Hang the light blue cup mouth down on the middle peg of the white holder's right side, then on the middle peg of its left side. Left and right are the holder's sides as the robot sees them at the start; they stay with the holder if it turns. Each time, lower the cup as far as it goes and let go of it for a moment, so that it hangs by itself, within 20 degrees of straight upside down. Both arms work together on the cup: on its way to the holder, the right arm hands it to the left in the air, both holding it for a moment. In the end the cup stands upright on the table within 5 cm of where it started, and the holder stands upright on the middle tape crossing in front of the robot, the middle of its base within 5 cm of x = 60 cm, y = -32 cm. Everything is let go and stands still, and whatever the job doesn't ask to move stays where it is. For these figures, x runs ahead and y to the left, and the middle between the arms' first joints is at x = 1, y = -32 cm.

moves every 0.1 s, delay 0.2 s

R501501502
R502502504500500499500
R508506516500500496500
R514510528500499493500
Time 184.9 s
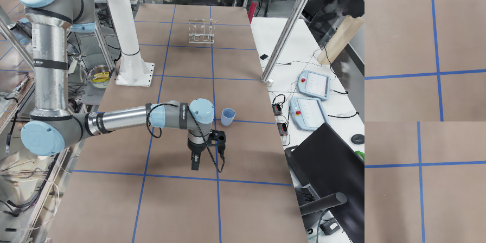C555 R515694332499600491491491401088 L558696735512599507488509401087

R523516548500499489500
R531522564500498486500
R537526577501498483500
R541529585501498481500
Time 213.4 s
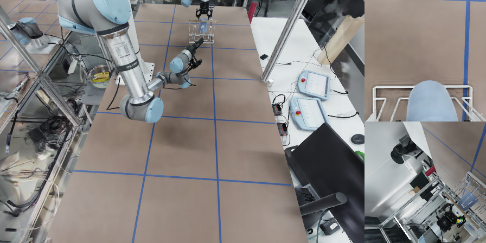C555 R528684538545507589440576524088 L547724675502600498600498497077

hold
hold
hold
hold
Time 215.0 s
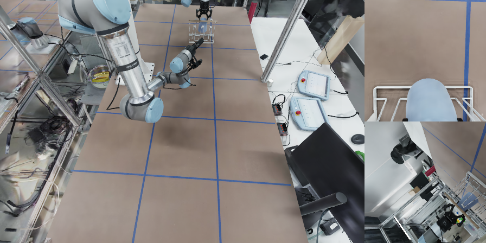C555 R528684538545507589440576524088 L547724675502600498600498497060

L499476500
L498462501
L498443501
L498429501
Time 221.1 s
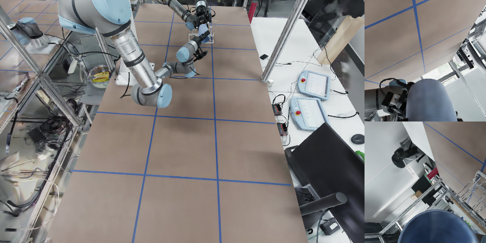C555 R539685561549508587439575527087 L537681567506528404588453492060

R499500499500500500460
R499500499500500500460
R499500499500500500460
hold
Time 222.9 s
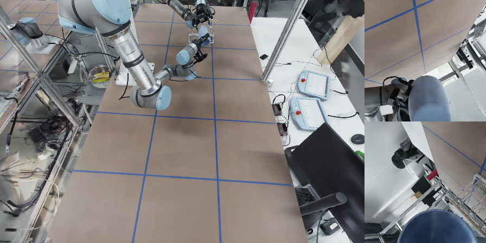C555 R540687556549509587439575526075 L536679572506528404588453492088

R520527419468495490490 L500499522512510493500
R523531407462494488490 L501501522515513491500
R526533399458493487490 L501503522518515490500
R527534393455492486490 L501503523519516489500
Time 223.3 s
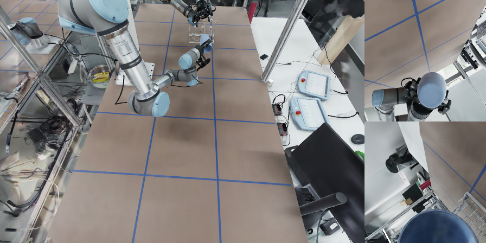C555 R543693541547521586444582511075 L536678578502533406586451485088

R527535390454492486490 L502503523520517488500
R528535389453492486490 L502503524520518488500
R528535388453492486490 L502503524520518488500
R528534387453492486490 L502502524520518488500
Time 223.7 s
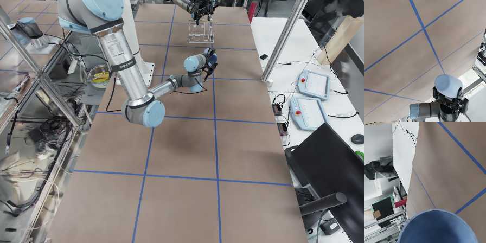C555 R550701516546545576454586477075 L536679584494548413578448466088

R528534387453492486490 L501502524520518488500
R528534387453492486490 L501503525520518488500
R528534387453492487490 L501503526521518488500
R528534387453492486490 L501504526521518488500
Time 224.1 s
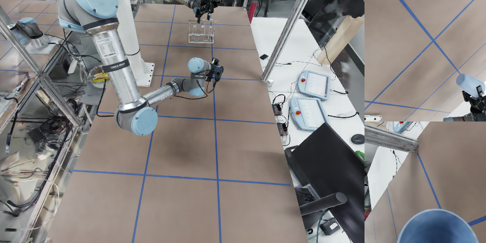C555 R558710486550567555469573439075 L537681590487565425565449444088

R528534386453492487490 L501504526521518488500
R528533386453492486490 L501504527521519488500
R528532388454492487490 L501504527520519488500
R527531390454492487490 L501504528521519488500
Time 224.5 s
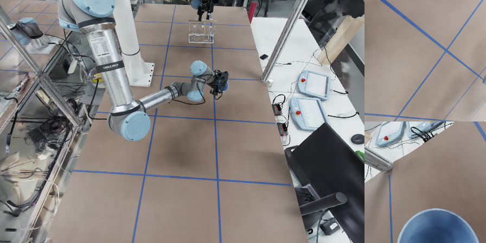C555 R564718463555577533480550416075 L538681595485577439552453428088

R524530403460493488490 L500504528521518489500
R521529415465494490490 L501504528521518489500
R515531438475496493490 L501503527521518488500
R510535458483497495490 L501503527521519488500
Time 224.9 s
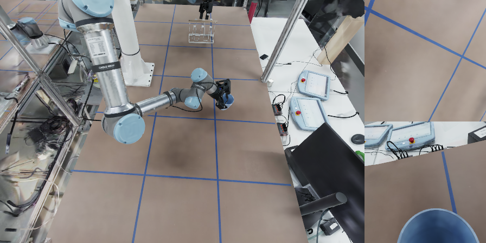C555 R571725437563577508490518402075 L539683601485588455536463414088

R505538476490498497490 L500503526521519488500
R502538487494499499490 L501503526521519488500
R501533494497500500490 L501503525521518488500
R501527498 L502503524520517489500
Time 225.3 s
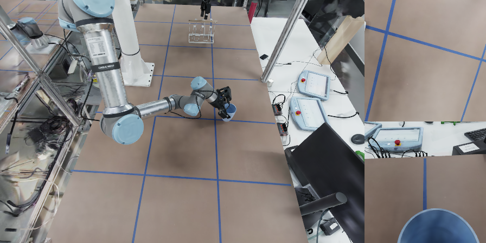C555 R574733425567574497493502400075 L539684608489596474519476405088

R500520500 L502502520517515490500
R500514501 L501502517515513492500
R500509501 L501501512511510494500
R500506501 L500500508507507496500
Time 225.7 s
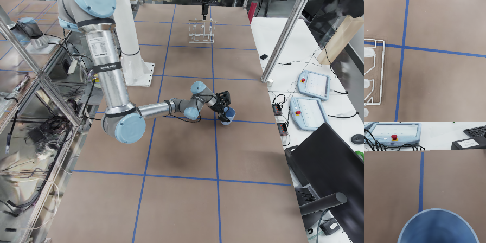C555 R574739424567574495493500400075 L540685614496600491504491400088

R500504501 L500500504504504497500
R500503501 L500500501502502498500
hold
hold
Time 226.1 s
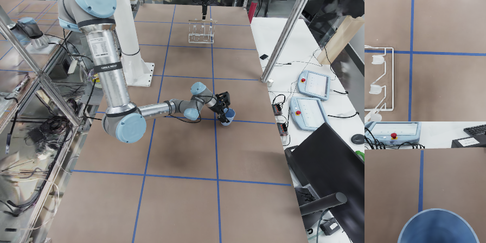C555 R574741424567574495493500400075 L540685616500600499497499400088

hold
hold
hold
hold
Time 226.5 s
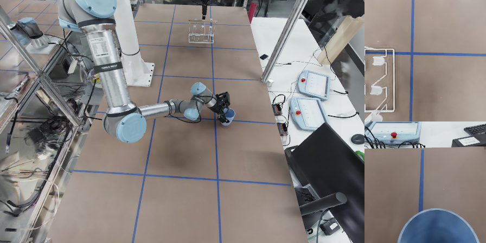C555 R574741424567574495493500400075 L540685616500600499496499400088

hold
R500499500500500500514 L500501502500500501460
R500499500500500500513 L500502505500500501460
R500499499500500500513 L501507517500500501460
R500499499500500500513 L503513529
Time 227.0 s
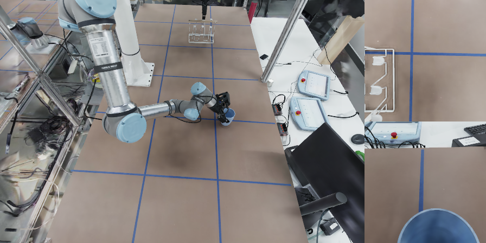C555 R574741424567574495493500400075 L540685616500600499496499400088

R499498499500500500509 L505522548500500500466
R497497499 L506530564501500500480
R491490500 L507536576501500500492
R485483500 L507539585501500500492
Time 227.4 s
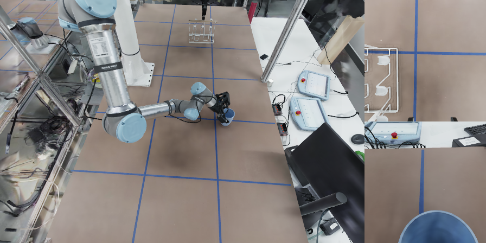C555 R574741424567574495493500400088 L540688622500600499496499400048

R475473501 L507541588
R468465502 L507541589
R462460503 L506537581
R459456504 L505533572
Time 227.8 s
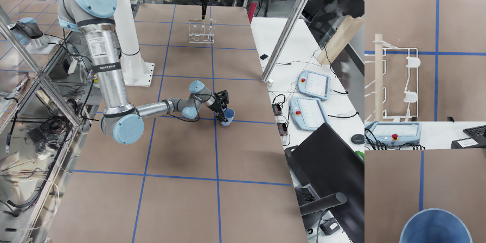C555 R571737424567574495493500400088 L542697641500600500496500400039

R461458504 L504525554
R464462503 L502517538
R473471502 L501510524
R481480502 L501506514
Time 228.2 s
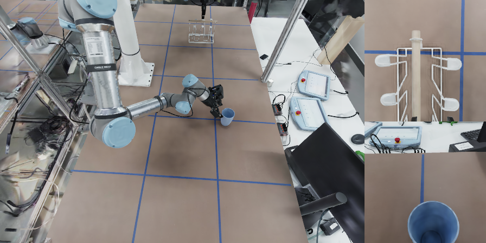C555 R562727425567574495493500400088 L543705658500600500496500400039

R488488501 L501503508
R493494501 L501502505
R496497500 L500501503
R498499500 L500500503
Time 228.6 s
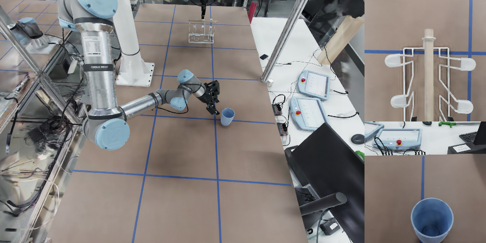C555 R556721425567574495493500400088 L543707662500600500496500400039

L500500502
hold
hold
hold
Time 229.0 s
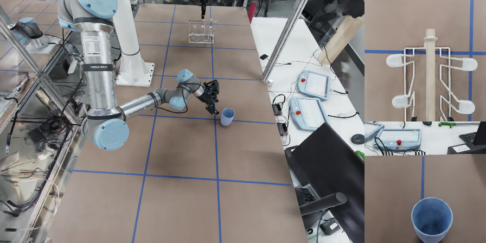C555 R556721425567574495493500400088 L543707662500600500496500400039

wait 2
L500501500
L500502500
L501508500
L501514500
L502521499
L502526500
L502527500
L502527500
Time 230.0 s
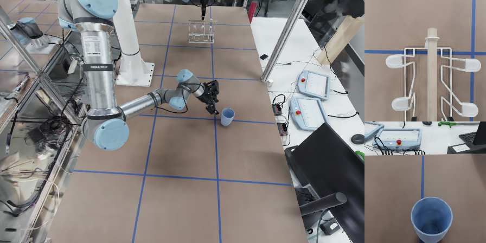C555 R556721425567574495493500400088 L544710663500600500496500400039

L502522500
L501516499
L501511499
L500506499
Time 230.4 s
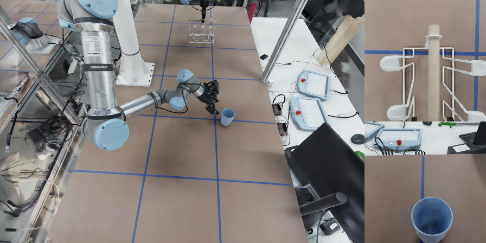C555 R556721425567574495493500400088 L544716663500600500496500400039

L500504499
L500502499
hold
hold
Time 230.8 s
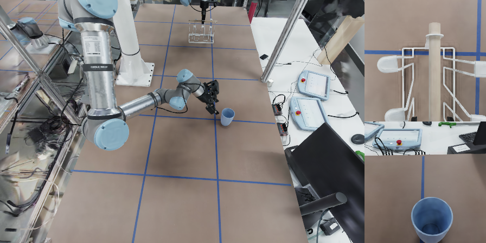C555 R556721425567574495493500400088 L544718663500600500496500400039

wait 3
L500499500500500500461
L500499500500500500461
L500499500500500500461
hold
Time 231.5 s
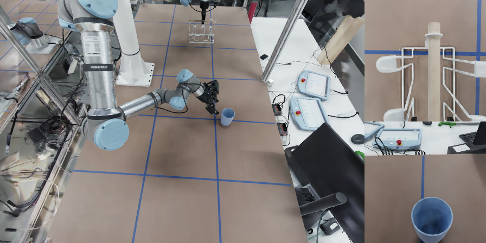C555 R556721425567574495493500400088 L544718663500600500496500400039

L500499500500500500475
L500499500500500500486
L500498500500500500486
L500496500500500500486
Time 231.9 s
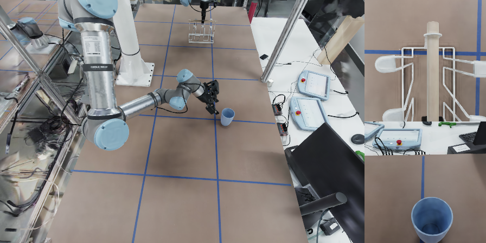C555 R556721425567574495493500400088 L544718663499600500496500400014

L500487500
L500479500
L501472498
L501467496
L502471485
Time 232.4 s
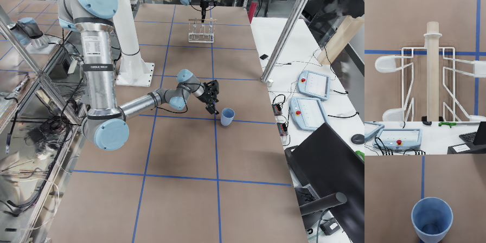C555 R556721425567574495493500400088 L544715663499600500496500400014

L503476474
L504484454
L506491437
L507496421
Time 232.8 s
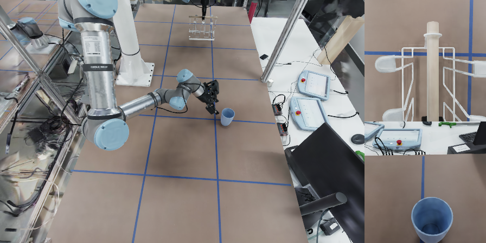C555 R556721425567574495493500400088 L545708660499600500496500400014

L508498409
L509500402
L509501399
L509501397
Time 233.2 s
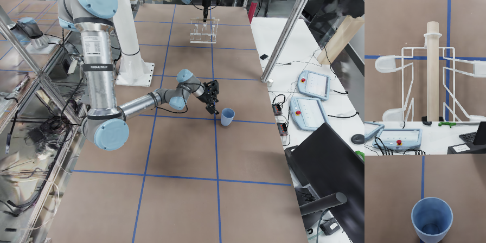C555 R556721425567574495493500400088 L547706642500600500496500400014

L509501396
L509501395
L509501395
L509501395
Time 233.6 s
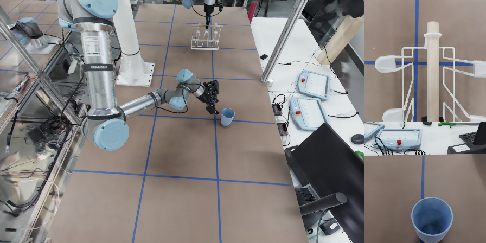C555 R556721425567574495493500400088 L549706618500600500496500400014

L508501395
L508501394
L508500394
L509500394
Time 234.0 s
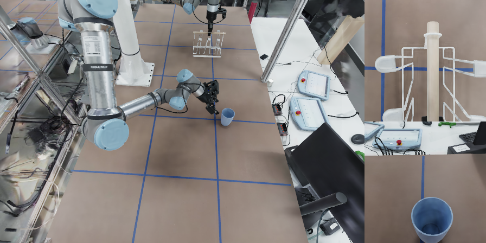C555 R556721425567574495493500400088 L552706593500600500496500400014

L509500394
L509500395
L509501394
L508500399
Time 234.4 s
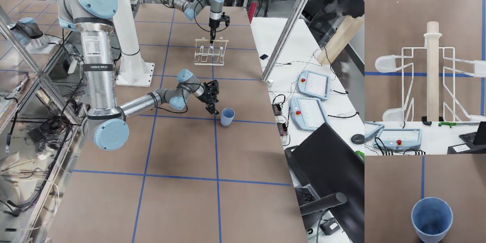C555 R556721425567574495493500400088 L555706568499600500496500400014

L507500404
L505503420
L504506434
L502515455
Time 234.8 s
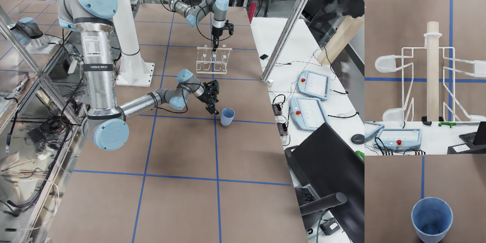C555 R556721425567574495493500400088 L557706544499600500496500400014

L501523470
L500528483
L500530490
L500526495
